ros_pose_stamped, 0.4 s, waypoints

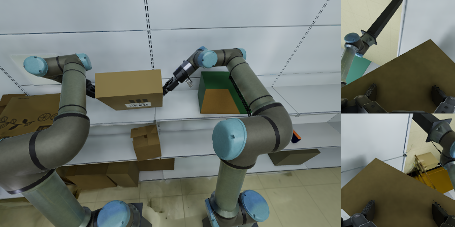R 523 79 654, -30 76 -58, -91 -5 41, 88. L 507 368 655, -16 -86 -49, 91 6 -40, 88. Camera -90 67 1123, 69 -4 -72, -7 -100 -1
right_pose: {position: {x: 0.5231, y: 0.0791, z: 0.6540}, orientation: {x: -0.581, y: 0.671, z: 0.435, w: 0.152}}
right_gripper: {position: 0.0876}
left_pose: {position: {x: 0.5069, y: 0.3676, z: 0.6554}, orientation: {x: 0.514, y: 0.692, z: -0.456, w: 0.223}}
left_gripper: {position: 0.0875}

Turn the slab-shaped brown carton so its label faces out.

right_pose: {position: {x: 0.5141, y: 0.0937, z: 0.6460}, orientation: {x: -0.497, y: 0.696, z: 0.517, w: 0.046}}
left_pose: {position: {x: 0.5034, y: 0.3758, z: 0.6454}, orientation: {x: 0.427, y: 0.705, z: -0.551, w: 0.131}}
left_gripper: {position: 0.0870}
